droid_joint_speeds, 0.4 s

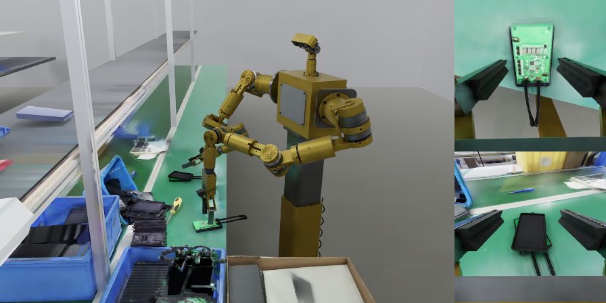R joints -67 66 21 -116 -36 126 95, 435 -442 94, 74 -51 -43, -58 -82 -2, 90. L joints 22 107 -34 -35 -42 93 -57, 476 92 40, 5 0 -100, -4 -100 0, 81. Camera 944 1611 934, -33 -88 -34, -94 35 0

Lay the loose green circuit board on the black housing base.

[0.00, 0.00, 0.00, 0.00, 0.00, 0.00, 0.00, 0.00, -0.13, -0.07, 0.00, -0.29, -0.14, 0.28, -0.15, 0.11]
